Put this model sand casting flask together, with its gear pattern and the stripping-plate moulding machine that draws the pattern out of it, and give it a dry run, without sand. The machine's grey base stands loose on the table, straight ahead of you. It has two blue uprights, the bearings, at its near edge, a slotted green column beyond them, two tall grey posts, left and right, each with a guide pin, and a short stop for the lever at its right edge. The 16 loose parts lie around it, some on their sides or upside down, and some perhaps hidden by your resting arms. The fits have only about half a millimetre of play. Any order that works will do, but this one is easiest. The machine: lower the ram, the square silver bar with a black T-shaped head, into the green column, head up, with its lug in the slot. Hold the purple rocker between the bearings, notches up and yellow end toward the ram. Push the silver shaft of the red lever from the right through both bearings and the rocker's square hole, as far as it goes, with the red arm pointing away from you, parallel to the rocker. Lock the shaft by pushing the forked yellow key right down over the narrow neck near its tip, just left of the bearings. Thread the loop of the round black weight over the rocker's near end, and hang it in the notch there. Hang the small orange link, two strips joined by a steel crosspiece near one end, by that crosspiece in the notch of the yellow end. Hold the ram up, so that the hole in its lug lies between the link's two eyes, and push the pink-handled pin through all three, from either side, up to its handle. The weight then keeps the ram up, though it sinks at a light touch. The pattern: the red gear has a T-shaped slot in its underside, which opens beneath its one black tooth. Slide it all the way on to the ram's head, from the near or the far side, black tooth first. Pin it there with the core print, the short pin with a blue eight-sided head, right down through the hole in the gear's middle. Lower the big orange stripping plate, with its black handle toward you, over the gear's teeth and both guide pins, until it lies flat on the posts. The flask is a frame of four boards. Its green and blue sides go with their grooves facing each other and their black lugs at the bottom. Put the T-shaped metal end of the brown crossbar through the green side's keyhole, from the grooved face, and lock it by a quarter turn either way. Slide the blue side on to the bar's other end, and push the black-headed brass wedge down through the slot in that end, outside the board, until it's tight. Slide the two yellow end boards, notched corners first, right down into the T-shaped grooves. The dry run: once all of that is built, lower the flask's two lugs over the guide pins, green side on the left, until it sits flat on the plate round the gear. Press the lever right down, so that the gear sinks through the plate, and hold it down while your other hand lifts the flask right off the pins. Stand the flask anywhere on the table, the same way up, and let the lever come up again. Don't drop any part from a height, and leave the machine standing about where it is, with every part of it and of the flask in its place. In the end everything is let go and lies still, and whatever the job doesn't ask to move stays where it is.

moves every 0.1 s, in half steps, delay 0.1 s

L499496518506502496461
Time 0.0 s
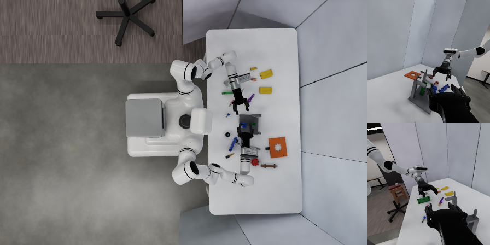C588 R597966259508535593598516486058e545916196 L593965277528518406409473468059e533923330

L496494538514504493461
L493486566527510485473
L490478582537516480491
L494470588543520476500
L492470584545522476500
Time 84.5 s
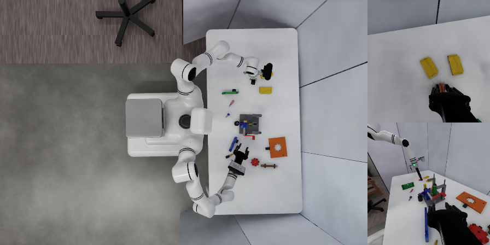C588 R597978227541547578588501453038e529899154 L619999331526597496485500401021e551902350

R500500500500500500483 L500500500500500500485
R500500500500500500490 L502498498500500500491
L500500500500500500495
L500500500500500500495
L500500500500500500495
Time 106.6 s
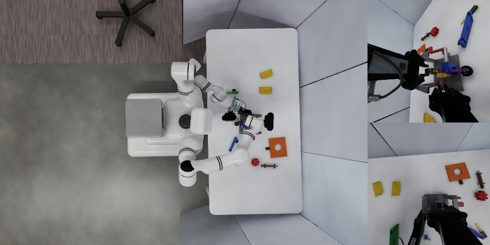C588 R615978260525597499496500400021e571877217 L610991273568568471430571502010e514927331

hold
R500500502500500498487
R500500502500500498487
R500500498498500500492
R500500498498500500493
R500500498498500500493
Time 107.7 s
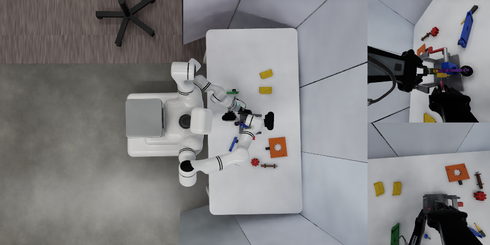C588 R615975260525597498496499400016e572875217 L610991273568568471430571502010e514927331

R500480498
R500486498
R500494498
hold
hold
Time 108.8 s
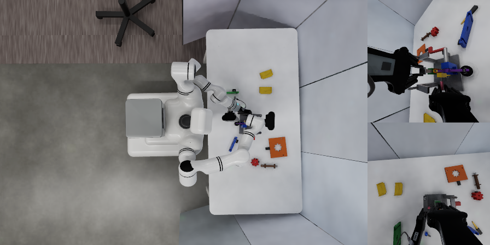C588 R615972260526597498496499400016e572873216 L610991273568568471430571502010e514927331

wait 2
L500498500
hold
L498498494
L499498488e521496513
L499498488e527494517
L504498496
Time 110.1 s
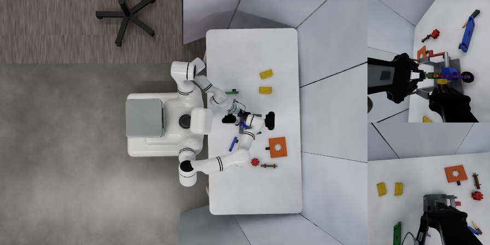C588 R615972260526597498496499400016e572873216 L609991269567568471429571501010e519926333

L502500496
L500500492
L501500488e522494503
L500500500
L500500500500500500490
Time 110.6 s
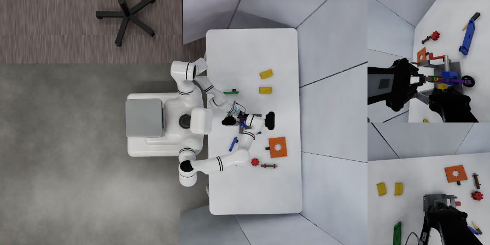C588 R615972260526597498496499400016e572873216 L609991267568568471430571502010e522925333

hold
hold
hold
L500500498
hold
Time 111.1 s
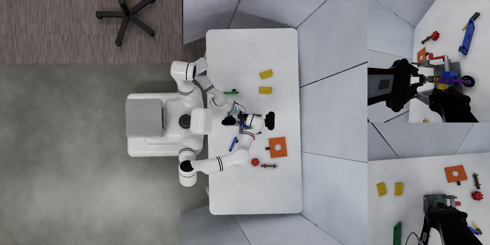C588 R615972260526597498496499400016e572873216 L609991266567568471429571501010e524925334

L500500496
L500500494e522494507
L500500494e526492507
L500500494
L500500500500500500490
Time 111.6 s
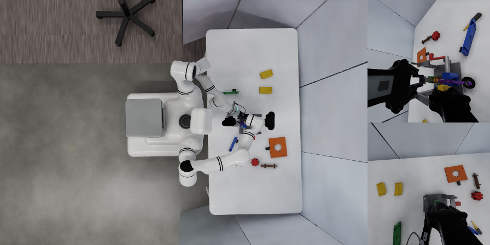C588 R615972260526597498496499400016e572873216 L609991266568568471429571500010e526924334

hold
hold
hold
R500500502502500500514 L500500498500500500514
R500500502502500500509 L500500500500500500509
R500500502502500500505 L500500500500500500507
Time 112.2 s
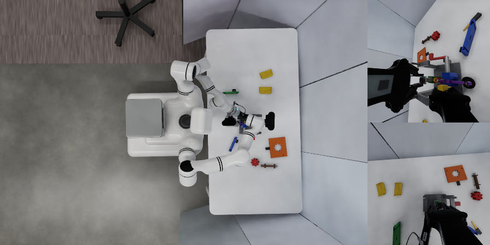C588 R615972259526597498496499400025e572873216 L609991266567568471429570500018e526924334

R496500508
R498500508
R500500506
hold
hold
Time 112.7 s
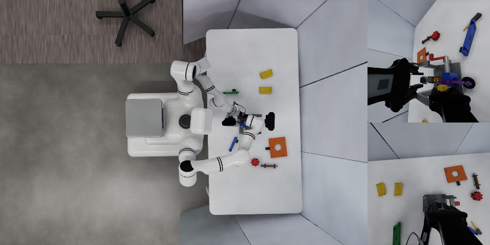C588 R615972260526597499496500400025e573872215 L609991266567568471429570500018e525924335

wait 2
R500482502 L493494516
R500464502 L489488532
R503450488 L480488553492498504500
R501446476498498500500 L473484563484496505500
R499472430498494498500 L462482578463488510500
R495502392500492498500 L454480584445482516500e429446607
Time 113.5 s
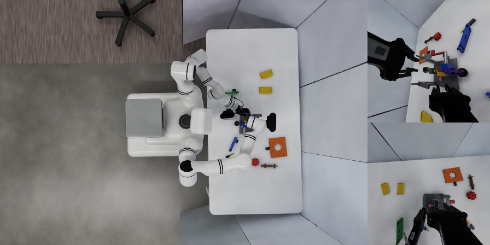C588 R613963256526597501500501400025e573868206 L604985276566564462427567486018e520918349

R496532364498496500500e492518371 L458482586443484521500e457426606
R500542368500496498500e480528379 L465478574443490525500
R492554373500496500500 L479474557447496530500
R492558371498496500500 L492472546450502532500
R492566377498496500500 L509470526459508530500
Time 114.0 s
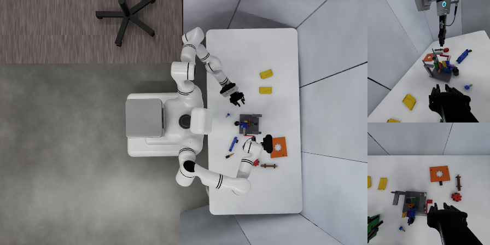C588 R611974224526597502507500400025e569872180 L595979291555553435417527452018e520902369

R491572381500496500500 L515478519465510530500
R493576398500496500500e453548440 L516486503473508521500
R496578408500496500500e456554456 L512496497483506513500
R494566446 L500502490492504508500
R495550474 L500500494e492512498
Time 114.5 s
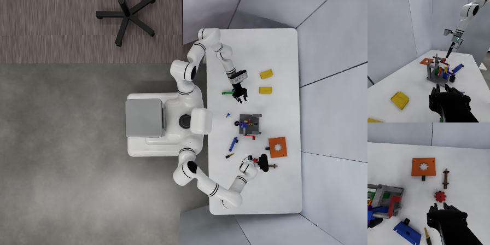C588 R611990201526596503512500401025e560879166 L597978293542547423412500452018e535893369

R498526500 Le488510501
R494510500 L498504502
hold
hold
hold
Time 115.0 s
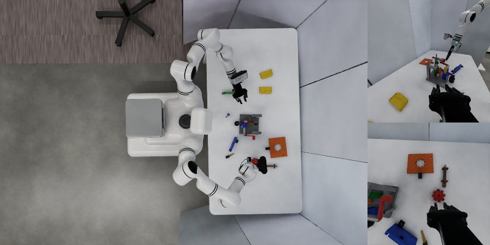C588 R610995199526596504512501401025e559883166 L597977292541547422412499453018e535894369

hold
R514500501498498500534
R528500503498498500534
R536502510500500500522
R532504511502500500505
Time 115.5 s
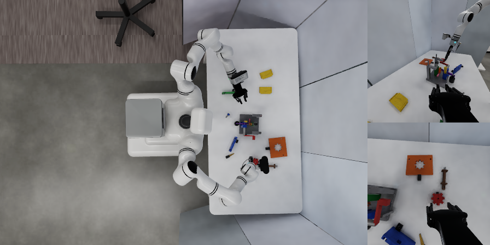C588 R614995199526597502512499401055e560883168 L597977292541547422412500453018e535894369

R526504511
R516510509
R510514508
R504514506
R504510506
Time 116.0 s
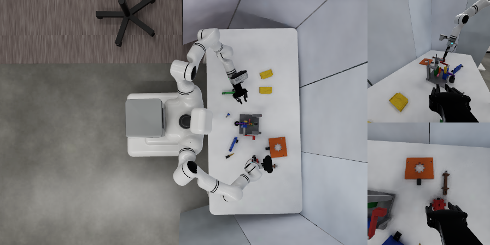C588 R619998200526597503513499401058e562886172 L597977292541547422412500453018e535895369

R502510506
R502512504
R502514504
R500508502
R500502504
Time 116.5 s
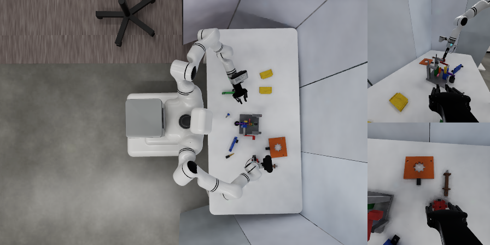C588 R619999200526596503513499401058e562888174 L597977292541547422412500453018e535895369

hold
hold
R500500502500500500482
R500500502500500500482
R500500502500500500489
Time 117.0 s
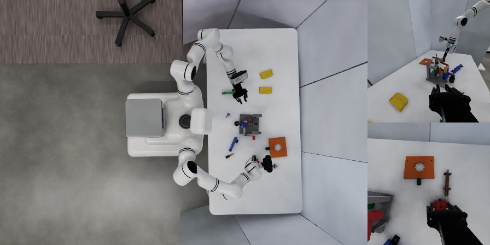C588 R619999200526597503513500401050e562888174 L597977292541547422412500453018e535895369

R500500502500500500491
R500500502500500500491
R500500502500500500491
R500482502
R500464500
R502438500
R496422504498502500490
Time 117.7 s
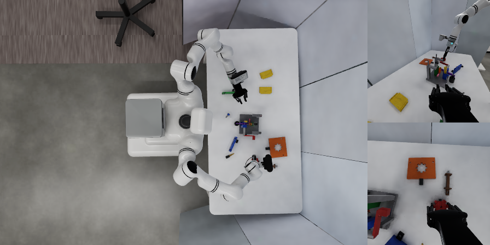C588 R618996202525597504512501401050e562885173 L597977292541547422412500453018e535895369

R480412535498504500490
R465408558498506498490
R454420586498504498490e517468515
R452434590496504498490e522486535
R443454604498502500490
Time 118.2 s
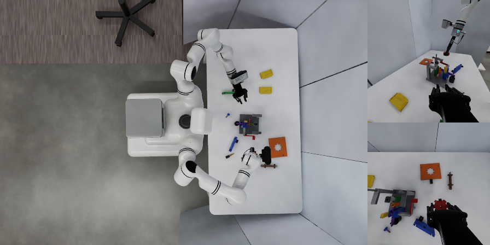C588 R608974219525597502505500400050e567874175 L597977292541547422412500453018e535895369

R445462612498502500490
R448472620498504498490
R452480626500504498490
R472496629500502500490
R494510626500504500490
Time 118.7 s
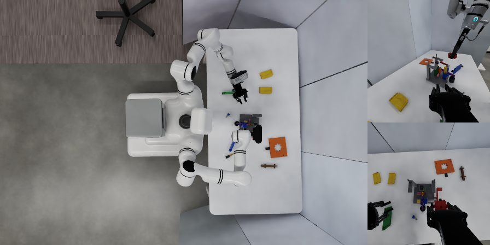C588 R597968246526597500499500400050e573874194 L597977292541547422412500453018e535895369

R522522583500504500490
R542528540e490528550
R546522508e491524522
R530518503
R514510501
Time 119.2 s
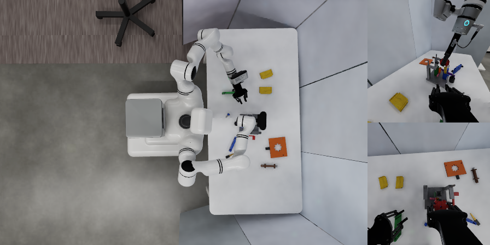C588 R606973260526596499497500400050e572879211 L597977292541547422412500453018e535895369

R504504500
R498502502
hold
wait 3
R502498500498504500490
hold
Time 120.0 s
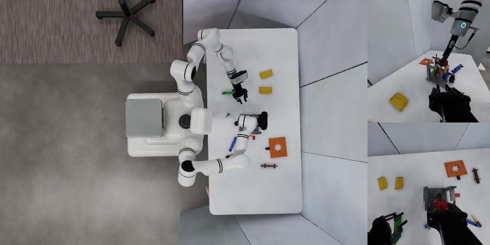C588 R606973260526597498495500400050e572880212 L597977292541547422412500453018e535895369

hold
hold
R506500498
R512500501
R512500503
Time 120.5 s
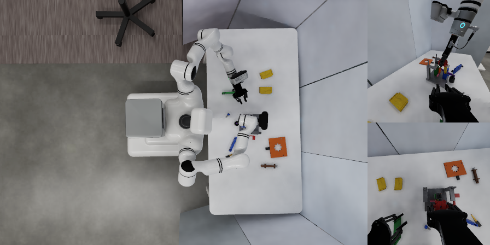C588 R607973260526597497495499400050e572880213 L597977292541547422412500453018e535895369

R508502504
R510502502
R510502500
R510500500
R510500500
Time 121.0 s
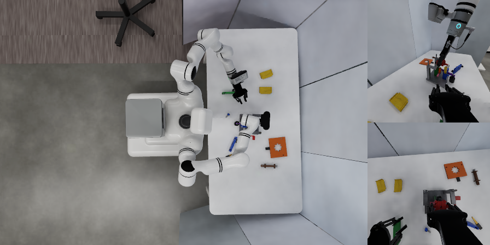C588 R609974260526597498495499400050e571880214 L597977292541547422412500453018e535895369

R512500501
R512502501
R512500501
R512500501
R512500501
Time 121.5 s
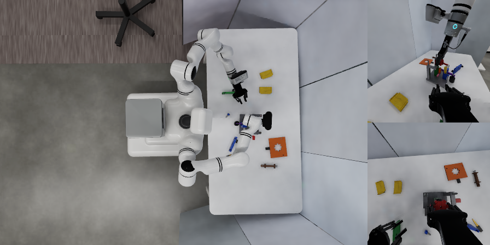C588 R612974260526597498495499400050e571880215 L597977292541547422412500453018e535895369

R512500501
R512500501
R510500500
R506500500
R506500500
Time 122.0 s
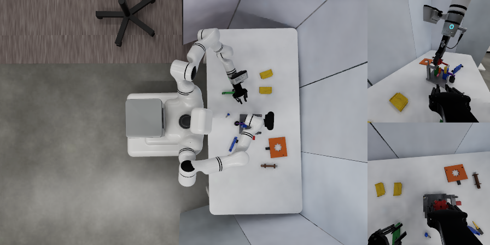C588 R614974260526597498495499400050e571880216 L597977292541547422412500453018e535895369

R508500500
R506500500
R504500500
R504500500
R504498500
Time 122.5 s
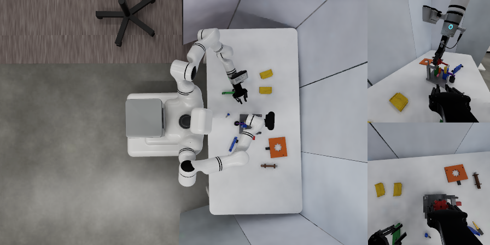C588 R615974260526597498495499400050e571880216 L597977292541547422412500453018e535895369

R504498500
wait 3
R504500500500500500514
R504500500500500500509
R500498500500500500506
R496500502
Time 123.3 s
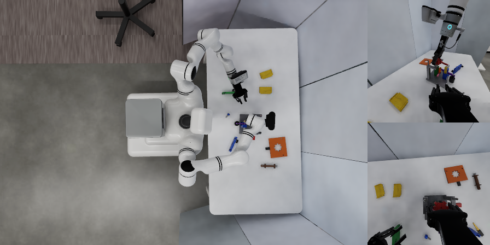C588 R616974260526596498495499400057e571880216 L597977292541547422412500453018e535895369

hold
hold
hold
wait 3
R496484500
R494468502
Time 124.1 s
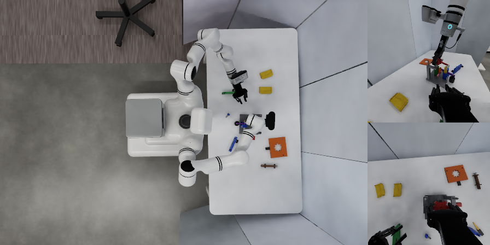C588 R615973260525597498495499400057e571878216 L597977292541547422412500453018e535895369

R494452504
R490444504
R465440522495482512500
R442438539493464524500
R421452558495456530500
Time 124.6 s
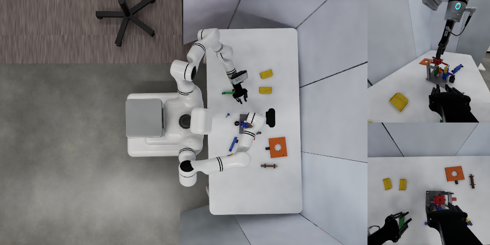C588 R609961263519598498505497400057e572873217 L597977292541547422412500453018e535895369

R409470562495450532500
R397502559501444526500
R393526553507440520500
R413560526512446507500e501560470
R434582507516454493500e505576438
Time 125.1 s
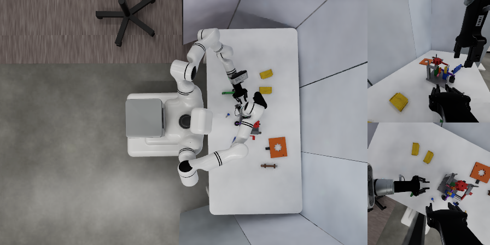C588 R585959277499600502553502415057e569872225 L597977292541547422412500453018e535895369

R453604486515462483500
R467614478515470477500
R479608483513478479500
R484600489511484484500
R492572498506492492500
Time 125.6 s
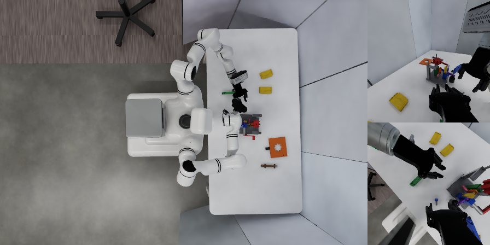C588 R576985274513598515576499435057e568890211 L597977292541547422412500453018e535895369

R492548502
R498522504
R494508502
hold
hold
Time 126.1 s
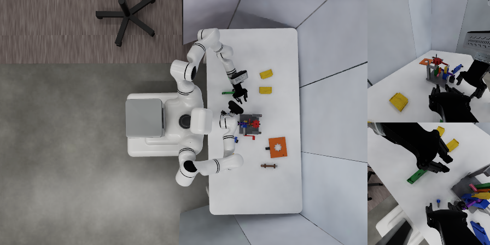C588 R576994274515597517577499436057e565896210 L597977292541547422412500453018e535895369

hold
R509506512502500498465
R517510523502500498465
R513506519500498498477
R503508514500498500494
R502514510
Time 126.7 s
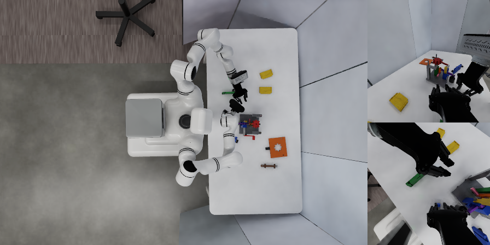C588 R578996277516597517578498437022e564896213 L597977292541547422412500453018e535895369

R502516508
R500512506e502494510
R500512504e504492508
R502510504
R500512502
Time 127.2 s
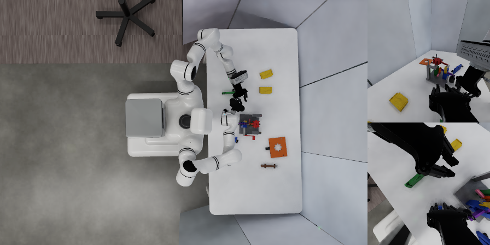C588 R579999278516597517578498437022e564896215 L597977292541547422412500453018e535895369

R498512502
R500506500
hold
hold
hold
R500500500500500498485
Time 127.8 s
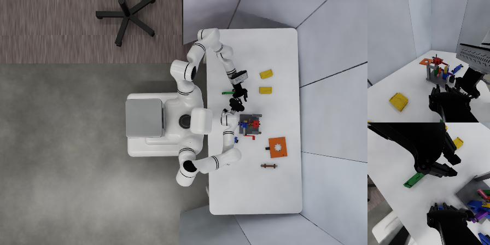C588 R579999278516597517578498437022e563897216 L597977292541547422412500453018e535895369

R500500500500500498485
R498502500500500500492
R498502500500500500495
R498500500500500500495
R500500500500500500495
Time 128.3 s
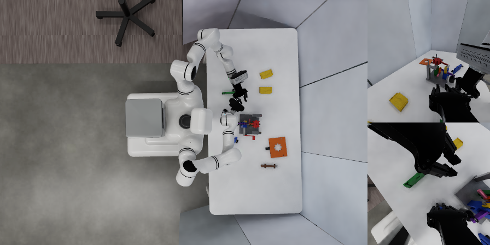C588 R579999278517597517578498437013e564897215 L597977292541547422412500453018e535895369

R500482500
R500464500
R512444499508500490490
R518434493515500483490
R535422484523494475490
R549412478529492469490
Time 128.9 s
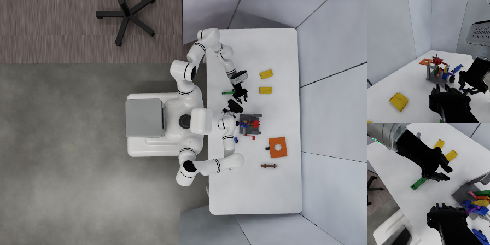C588 R579988279523594526579498438013e566893207 L597977292541547422412500453018e535895369

R557412475534492467490
R557414475534492467490
R557420471535494470490e450514372
R557424469537494472490e430520375
R558432465537500474490
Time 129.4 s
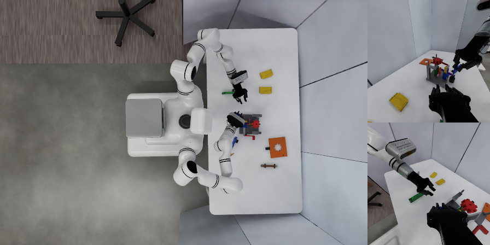C588 R592964275543568559583495445013e558895177 L597977292541547422412500453018e535895369

R556434465537502474490
R554446464537506474490
R554458460537510476490
R546474464537516478490
R542484468537522480490
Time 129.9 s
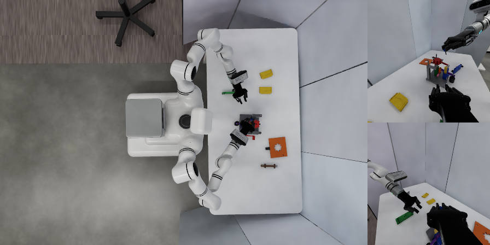C588 R607950267559535573579494439013e534906164 L597977292541547422412500453018e535895369

R533506473537526482490
R529518479535526480490
R516526495531518483490
R508524506527510485490
R504522508516504491490
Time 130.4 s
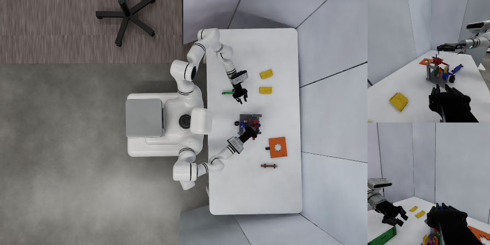C588 R615956259576502564565498424013e508925190 L597977292541547422412500453018e535895369

R502522510508500498490
R502506508
hold
R502496502
hold
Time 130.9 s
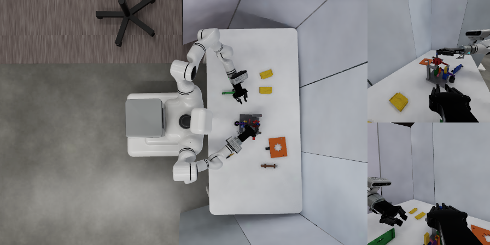C588 R615958261576499564564501424013e511926196 L597977292541547422412500453018e535895369

hold
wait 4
R502506502
R502510502
R500510502
R500508500
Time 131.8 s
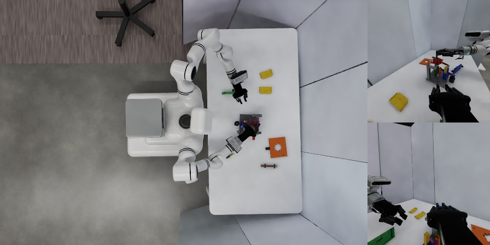C588 R616960261577499564564500423013e513926196 L597977292541547422412500453018e535895369

R500510502e511498486
R500508502e513498487
R500512498
R498514500
R500508500
